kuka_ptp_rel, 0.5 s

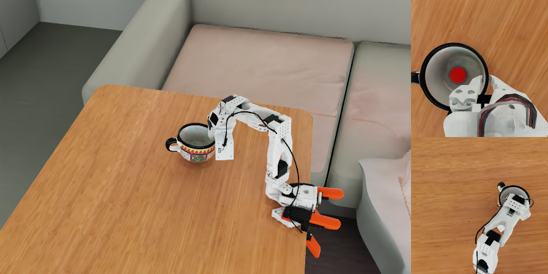R joints 37 8 5 58 64, 212 -151 60, 27 -20 -94, -89 -43 -16, 8. Camera 36 740 868, 16 -73 -66, -98 -21 0

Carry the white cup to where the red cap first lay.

PTP_REL {A1 0.17, A2 -1.03, A3 -0.16, A4 -0.48, A5 -0.02}
GRIP(19.0)
